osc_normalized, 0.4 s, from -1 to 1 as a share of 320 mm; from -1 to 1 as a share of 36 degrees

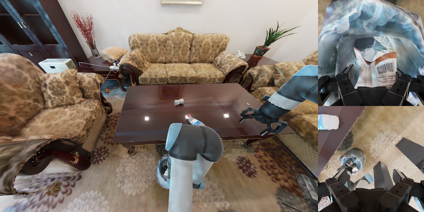R 434 -85 865, -13 14 -98, -76 -65 0, 85. L 380 288 274, -1 1 -100, -27 -96 0, 64. Camera 208 405 1285, 69 -4 -72, -5 -100 1

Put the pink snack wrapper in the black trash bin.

[0.000, 0.000, 0.000, 0.000, 0.000, 0.000, -0.99, 0.000, 0.001, -0.067, 0.000, 0.000, 0.000, 0.41]
